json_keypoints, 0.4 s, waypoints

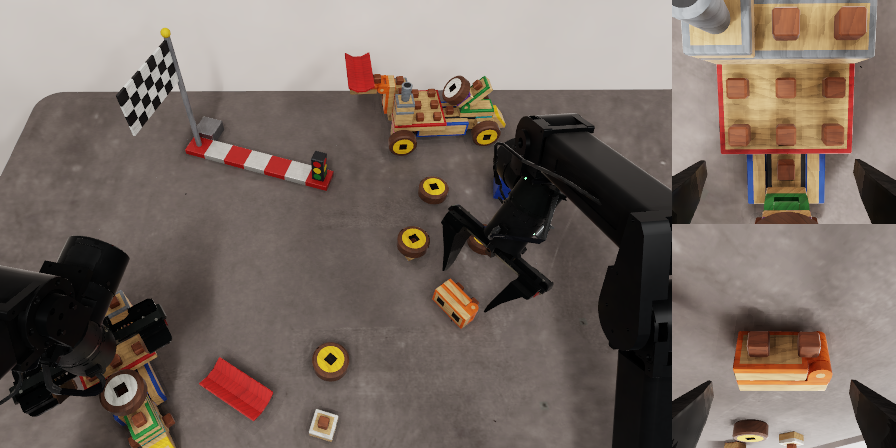R 372 -215 53, -30 40 -87, -81 -58 1, 81. L 260 267 86, 19 13 -97, 52 -85 -1, 86. Camera 19 -5 714, 58 -3 -81, -4 -100 0
{"right": {"points": [407.8, -262.9, 157.2, 413.4, -185.7, 52.6, 331.3, -244.1, 53.6]}, "left": {"points": [237.2, 250.9, 203.1, 287.4, 221.3, 85.5, 231.9, 312.1, 87.1]}}

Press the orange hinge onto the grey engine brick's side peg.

{"right": {"points": [407.9, -263.0, 157.3, 413.8, -185.6, 52.6, 331.1, -244.4, 53.7]}, "left": {"points": [241.2, 252.1, 207.1, 295.9, 222.3, 91.3, 239.7, 313.9, 91.1]}}
